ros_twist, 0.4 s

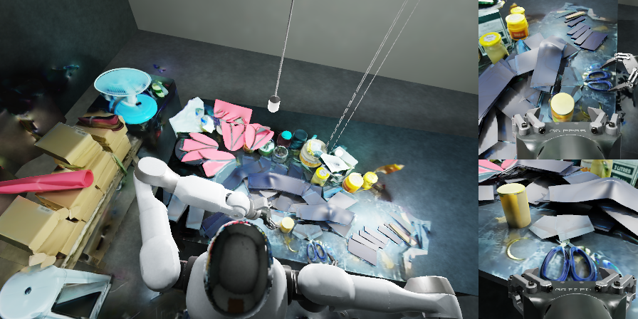R 204 -384 17, 78 20 -60, 25 -97 0, 101. L 316 -166 188, 13 -66 -74, -98 -19 0, 81. Camera -81 1 1346, 52 4 -86, 9 -100 1

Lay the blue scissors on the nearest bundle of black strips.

right_twist: {linear: {x: 0.017, y: 0.003, z: -0.017}, angular: {x: 0.00, y: 0.00, z: 0.00}}
right_gripper: {position: 0.102}
left_twist: {linear: {x: 0.000, y: 0.000, z: 0.000}, angular: {x: 0.00, y: 0.00, z: 0.00}}
left_gripper: {position: 0.082}
